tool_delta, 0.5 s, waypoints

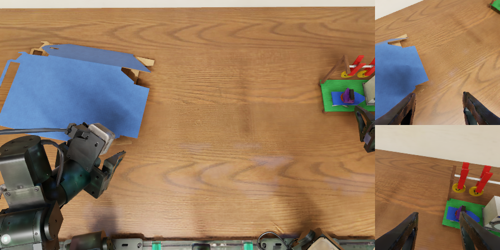R 405 655 261, -22 41 89, 97 -1 24, 43. L -155 613 156, 44 62 65, 83 -1 -56, 50. Camera 883, 0 95 32, 100 0 0

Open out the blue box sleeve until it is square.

R504318581545498481501 L500500500500500500499
